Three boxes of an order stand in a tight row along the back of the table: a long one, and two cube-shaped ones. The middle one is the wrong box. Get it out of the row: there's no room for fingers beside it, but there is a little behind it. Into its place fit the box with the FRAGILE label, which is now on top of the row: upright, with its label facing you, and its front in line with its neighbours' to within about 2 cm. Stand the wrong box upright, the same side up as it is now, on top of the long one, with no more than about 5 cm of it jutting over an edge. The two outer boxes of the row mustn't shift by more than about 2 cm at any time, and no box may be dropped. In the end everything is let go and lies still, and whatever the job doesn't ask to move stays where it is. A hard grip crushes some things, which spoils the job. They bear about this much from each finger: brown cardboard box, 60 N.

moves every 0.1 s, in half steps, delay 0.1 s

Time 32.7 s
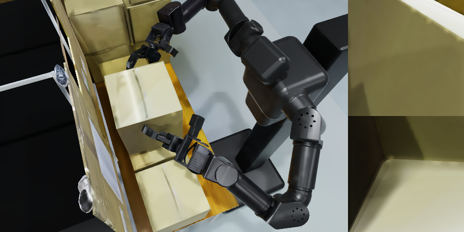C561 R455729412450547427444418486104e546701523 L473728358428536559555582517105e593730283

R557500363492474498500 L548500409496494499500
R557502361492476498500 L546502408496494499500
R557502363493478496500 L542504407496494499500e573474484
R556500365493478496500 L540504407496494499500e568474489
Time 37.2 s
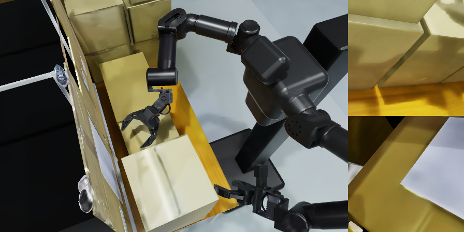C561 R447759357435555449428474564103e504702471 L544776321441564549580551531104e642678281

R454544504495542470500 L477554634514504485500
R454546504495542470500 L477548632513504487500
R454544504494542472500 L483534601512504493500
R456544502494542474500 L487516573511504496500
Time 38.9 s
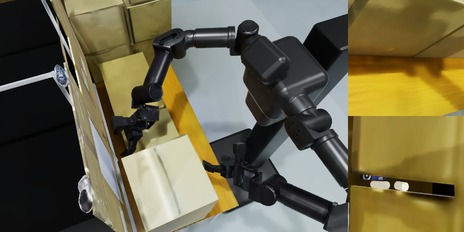C561 R432775359439576478466500594103e503709451 L539789351451565557587537532104e636706275

R503542505500498498500 L498504501
R507556506 L496504501
R527548515 L495506503
R548534522 L495506503
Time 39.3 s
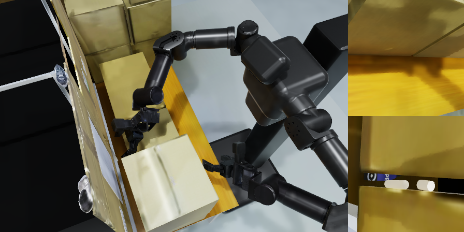C561 R433783360440576477465500594103e504712452 L538790352451565558587537532104e636707275

R576518528 L495506503
R599516533 L498506501
R613514535 L497506503
R613510537 L495506503
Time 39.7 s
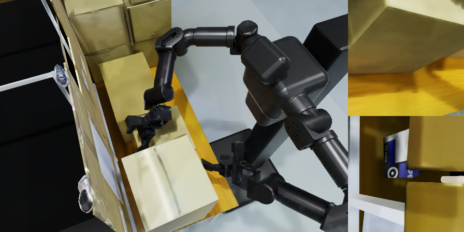C561 R450785367439576478466500594103e505716463 L537791353451565557587537532104e635709275

R615510537 L497506505
R615510537 L495506503
R611510536 L495506503
R608512538 L495506503
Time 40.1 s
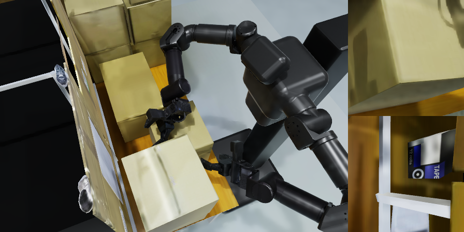C561 R468784373439576478466500594103e507719472 L537791354451565558587537532104e635711276

R589510531 L497506503
R573508523 L497506503
R538488513e498480510 L496506501
R515470506e491462504 L495506503
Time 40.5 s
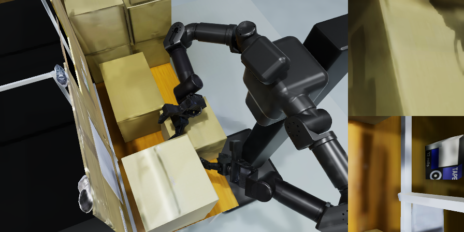C561 R483784378440577478466500594103e509721478 L536792355451565558587537532104e634713276

R498446518501490504500 L495506503
R492434533502482509500 L497504503
R503442566506468512500 L495504503
R513448587505458515500 L495506503
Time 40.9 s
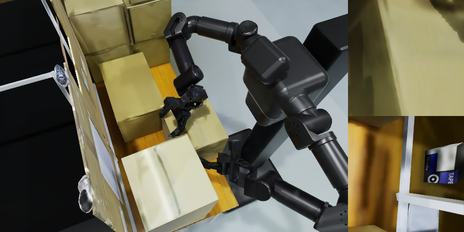C561 R485775383441576472455498589103e511712486 L536793356451565558587537532104e634715276

R517458605507456516500 L495506503
R521460605509456516500 L496506501
R518464599509462516500 L496504501
R514466590507466514500 L496504501
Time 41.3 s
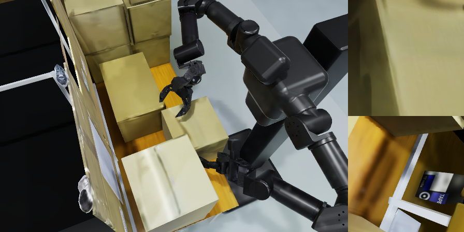C561 R490767404446571455426486566103e533702514 L535794357451565558587537532104e633718277

R513472577506470512500 L496504501
R510474570504476511500 L496504501
R514482563504476509500 L496502499
R515486561504478509500 L496502499
